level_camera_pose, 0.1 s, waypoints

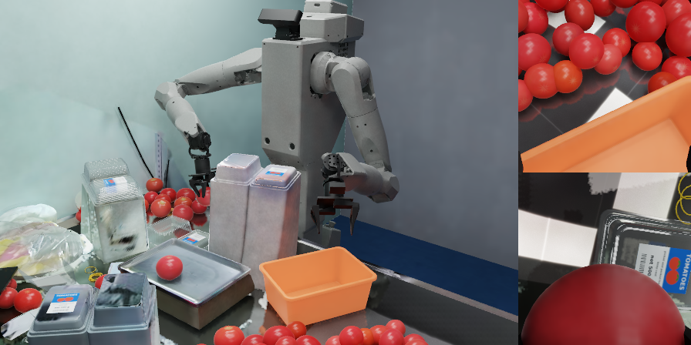R -197 743 1777, 13 96 -25, -47 -16 -87, 66. L 216 651 1308, -4 64 -77, -100 0 5, 89. Base. Head 0 54. Camera 913, 0 34 94, 100 0 0
R451686694513596475453484413066 L554663577496564423400500505089 B500500500 E500500

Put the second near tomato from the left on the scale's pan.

R450685691513596474454482413055 L554663577496563423400500505089
